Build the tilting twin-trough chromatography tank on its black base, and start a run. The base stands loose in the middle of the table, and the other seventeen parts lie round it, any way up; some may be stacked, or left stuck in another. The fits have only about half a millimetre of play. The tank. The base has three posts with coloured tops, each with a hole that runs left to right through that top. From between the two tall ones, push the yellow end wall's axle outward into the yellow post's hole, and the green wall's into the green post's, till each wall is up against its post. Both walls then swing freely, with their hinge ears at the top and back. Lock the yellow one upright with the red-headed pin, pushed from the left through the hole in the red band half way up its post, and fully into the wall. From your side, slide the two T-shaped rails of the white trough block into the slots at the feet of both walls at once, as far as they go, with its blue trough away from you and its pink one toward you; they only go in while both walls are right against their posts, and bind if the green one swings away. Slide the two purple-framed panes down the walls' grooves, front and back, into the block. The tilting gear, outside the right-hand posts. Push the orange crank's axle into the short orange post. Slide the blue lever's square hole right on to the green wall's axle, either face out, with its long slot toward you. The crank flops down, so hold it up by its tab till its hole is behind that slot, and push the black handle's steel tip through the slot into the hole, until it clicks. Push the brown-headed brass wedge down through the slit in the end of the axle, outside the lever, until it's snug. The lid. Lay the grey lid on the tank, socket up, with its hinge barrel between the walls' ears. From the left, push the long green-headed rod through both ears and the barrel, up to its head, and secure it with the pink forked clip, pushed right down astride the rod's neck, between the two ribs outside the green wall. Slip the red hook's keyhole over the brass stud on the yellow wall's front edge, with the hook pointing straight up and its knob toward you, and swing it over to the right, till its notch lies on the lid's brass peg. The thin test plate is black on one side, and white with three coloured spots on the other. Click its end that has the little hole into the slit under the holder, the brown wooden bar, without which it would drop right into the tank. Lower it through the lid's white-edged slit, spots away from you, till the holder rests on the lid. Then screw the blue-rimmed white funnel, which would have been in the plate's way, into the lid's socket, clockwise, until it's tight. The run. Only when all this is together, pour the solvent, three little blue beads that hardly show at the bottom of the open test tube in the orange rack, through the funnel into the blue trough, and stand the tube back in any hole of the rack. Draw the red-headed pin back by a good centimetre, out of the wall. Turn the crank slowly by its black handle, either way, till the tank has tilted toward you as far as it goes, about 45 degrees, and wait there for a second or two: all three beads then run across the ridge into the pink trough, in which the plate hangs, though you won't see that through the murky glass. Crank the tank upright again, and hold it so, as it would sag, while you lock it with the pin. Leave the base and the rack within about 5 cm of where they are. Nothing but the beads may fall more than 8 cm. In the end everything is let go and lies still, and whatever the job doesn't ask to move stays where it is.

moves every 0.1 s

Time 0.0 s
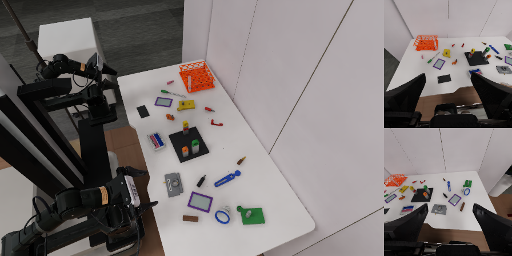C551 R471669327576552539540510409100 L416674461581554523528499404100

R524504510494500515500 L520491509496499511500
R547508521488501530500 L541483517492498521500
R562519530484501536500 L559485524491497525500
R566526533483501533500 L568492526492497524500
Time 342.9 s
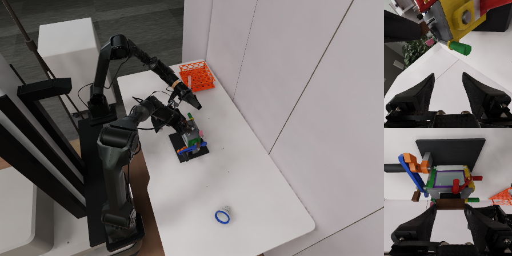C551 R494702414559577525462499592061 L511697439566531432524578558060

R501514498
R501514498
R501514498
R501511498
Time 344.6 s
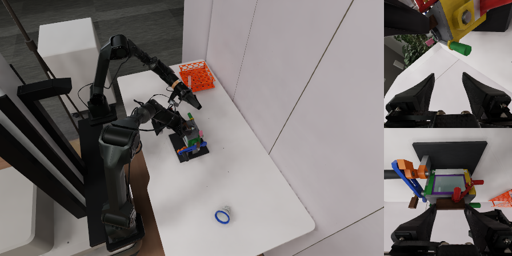C551 R494706415559577526462499592061 L511697439566531432524578558060

R500500500500500500509
R500500500500500500507
hold
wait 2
R490488497
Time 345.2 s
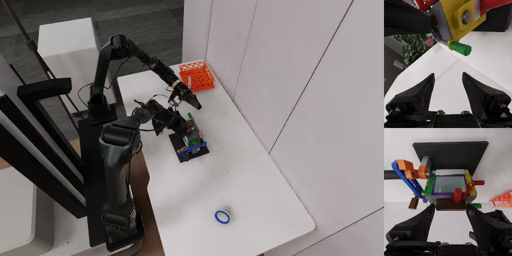C551 R494706414559577525462499592070 L511697439566531432524578558060

R481477494
R484478494
R489484496
R496492497
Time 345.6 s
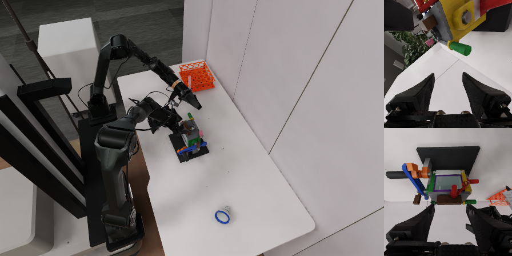C551 R490702414558577526462498592070 L511697439566531432524578558060

R498495497
R498495498
R498495498
R498496499
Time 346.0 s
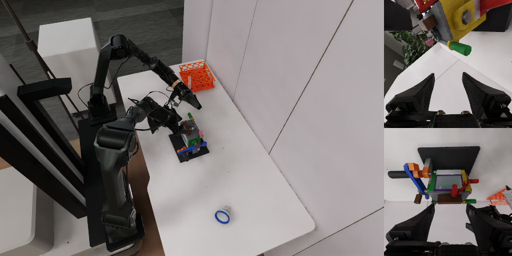C551 R490701413559577526462498592070 L511697439566531432524578558060

R499497499
hold
hold
hold
hold
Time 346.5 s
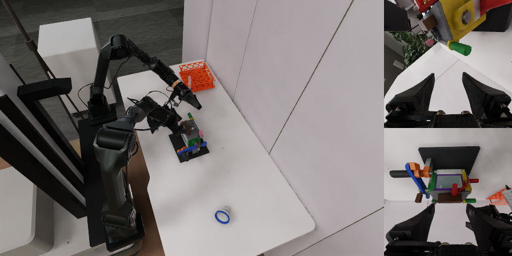C551 R490701413559577526462498592070 L511697439566531432524578558060

R508487495509509504510
R517473489517518507510
R525480480522530512506
R532493472523538516500
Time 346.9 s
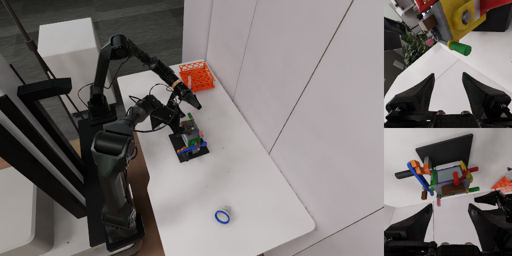C551 R494694410558577526481482597079 L511697439566531432524578558060

R532507467522543519500
R529514465521544520500
R526516465521545519500
R524515466521546518500
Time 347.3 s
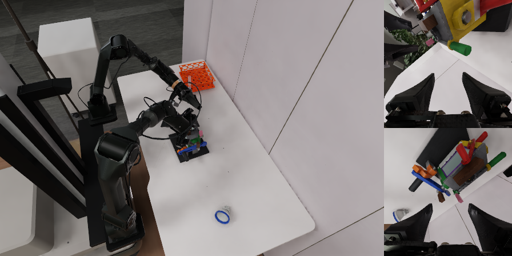C551 R504698399552584515534464587079 L511697439566531432524578558060

R522514468522546517500
R520513469522546516500
R519513470521547515500
R518512471521547515500
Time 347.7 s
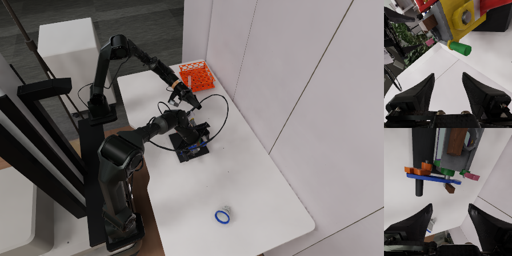C551 R511702388542590508577460550079 L511697439566531432524578558060

R517511472521548514500
R516511472520548513500
R515510473520549512500
R515509474520549512500
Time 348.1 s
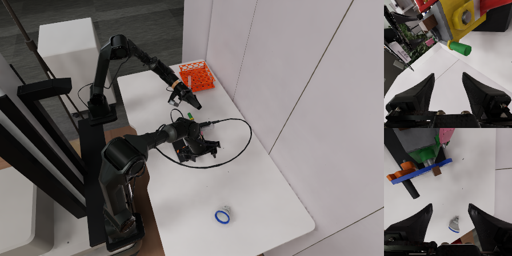C551 R517705377531595505595469495079 L511697439566531432524578558060

R514508475519549511500
R514508475519549511500
R514507475518549511500
R514506475518550510500
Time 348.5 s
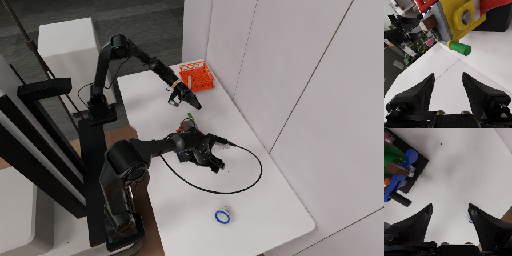C551 R520708368523597506584484449079 L511697439566531432524578558060

R514505476517550510500
R513505476517550510500
R513505476517550510500
R513504476517550509500
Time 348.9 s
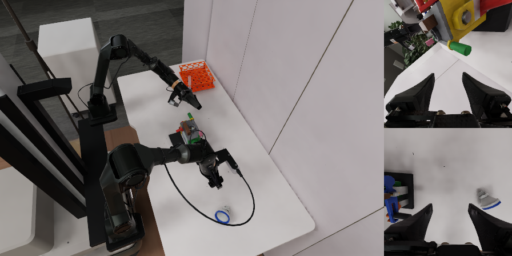C551 R524710358515598512546504411079 L511697439566531432524578558060

R514503476516551509500
R515503476516551509500
R515502475515551510500
R514502475515551510500
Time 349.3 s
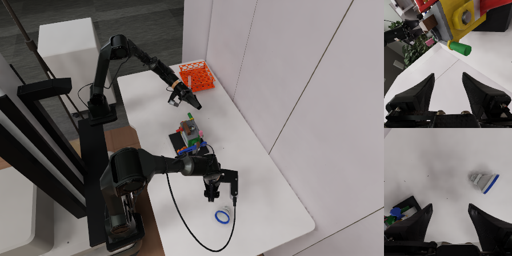C551 R526712347511597520484522404079 L511697439566531432524578558060

R514502474515551510500
R513502473516550510500
R514502473516550510500
R514501472515550510500
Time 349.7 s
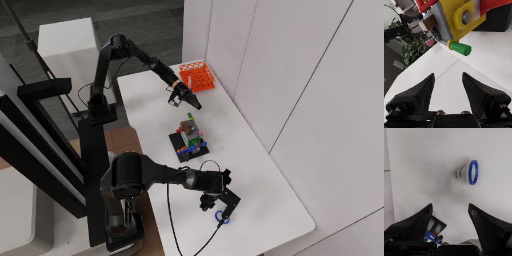C551 R527713339511595528439529426080 L511697439566531432524578558060

R514501472515551510500
R513502471515551510500
R513502470516551511500
R513502468516550511500
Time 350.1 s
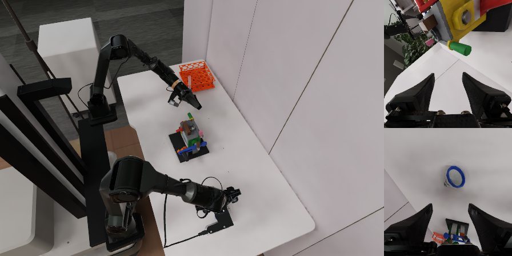C551 R529714330517591536405526481080 L511697439566531432524578558060

R512503467517550511500
R510506467517550512500
R503520471515545516500
R496533475514541520500
